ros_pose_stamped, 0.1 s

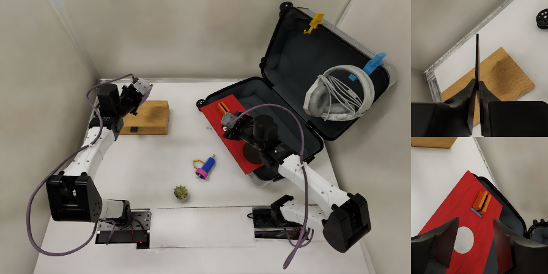R 318 -114 244, 74 62 -26, 61 -45 65, 50. L 426 248 256, 88 -35 -33, -47 -79 -40, 4. Camera -180 5 950, 52 -2 -86, -2 -100 2
right_pose: {position: {x: 0.3177, y: -0.1143, z: 0.2443}, orientation: {x: 0.600, y: 0.522, z: 0.606, w: 0.010}}
right_gripper: {position: 0.0501}
left_pose: {position: {x: 0.4264, y: 0.2481, z: 0.2556}, orientation: {x: -0.748, y: 0.326, z: -0.578, w: 0.016}}
left_gripper: {position: 0.0036}

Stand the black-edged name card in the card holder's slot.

right_pose: {position: {x: 0.3227, y: -0.0737, z: 0.2609}, orientation: {x: 0.485, y: 0.554, z: 0.674, w: 0.062}}
right_gripper: {position: 0.0514}
left_pose: {position: {x: 0.4240, y: 0.2227, z: 0.2513}, orientation: {x: -0.790, y: 0.241, z: -0.556, w: -0.096}}
left_gripper: {position: 0.0000}
